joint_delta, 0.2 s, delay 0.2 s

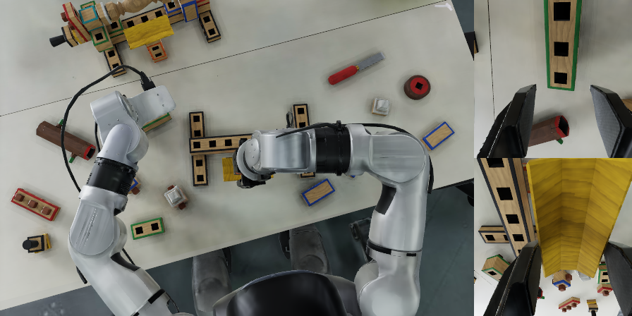R joints -111 -39 82 -6 -87 -71 -13, 245 3 112, 3 24 -97, -99 14 0, 43. L joints -90 48 -79 31 -8 43 -70, 383 183 84, 19 5 -98, -95 -25 -20, 44. Camera 146 32 834, 16 -4 -99, -22 -98 0

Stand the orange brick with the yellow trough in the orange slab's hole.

R511504505498502506511457 L500500500500500500500499
